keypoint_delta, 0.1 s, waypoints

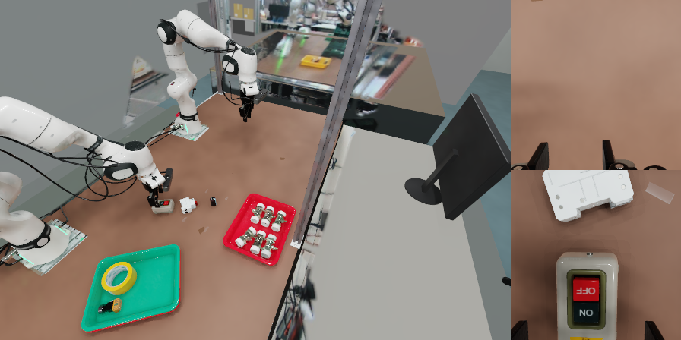R -467 887 680, -1 100 2, 10 2 -100, 89. L -37 661 1089, -1 100 0, -43 0 -90, 46. Camera 968, 1 70 71, 100 -2 0

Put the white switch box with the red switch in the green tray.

R505536504501502493500499502 L501500501500500502496501494
